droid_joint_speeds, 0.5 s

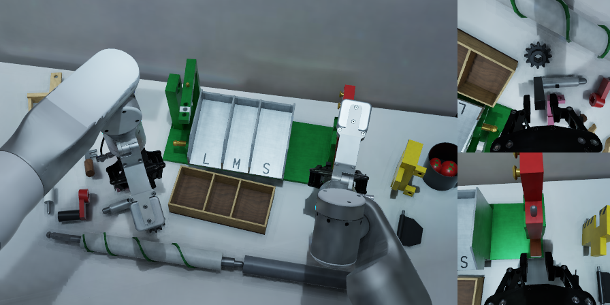R joints 44 13 -40 -80 76 47 -63, 623 -110 95, 71 -5 -71, -3 -100 4, 24. L joints -95 18 122 -42 -11 -40 -66, 569 202 63, 1 -4 -100, -48 87 -4, 26. Camera 103 -15 1043, 48 8 -87, 15 -99 0

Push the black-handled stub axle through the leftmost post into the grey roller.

[0.00, 0.00, 0.00, 0.00, 0.00, 0.00, 0.00, 0.67, 0.00, -0.07, 0.18, 0.06, -0.09, -0.02, 0.12, 0.69]
